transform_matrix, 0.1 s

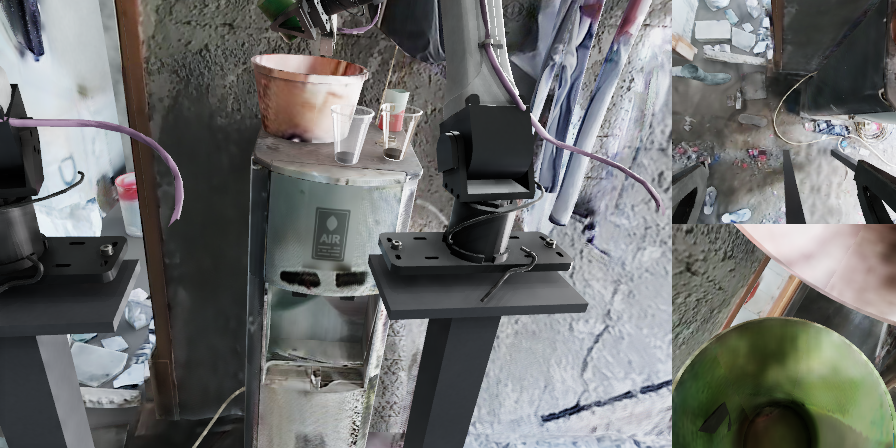R 533 -42 217, 37 86 -35, -84 15 -52, 61. L 277 271 300, 47 -2 -88, 0 -100 2, 90. Camera -412 0 279, 87 -16 -46, -15 -99 7
right matrix: 0.394 -0.840 0.374 0.533 -0.488 0.154 0.859 -0.042 -0.779 -0.521 -0.349 0.217; gripper: 0.061
left matrix: 0.881 0.000 0.473 0.277 0.009 -1.000 -0.017 0.271 0.473 0.019 -0.881 0.300; gripper: 0.090

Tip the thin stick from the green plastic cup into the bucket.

right matrix: 0.444 -0.773 0.453 0.508 -0.728 -0.017 0.685 -0.038 -0.522 -0.634 -0.571 0.202; gripper: 0.056
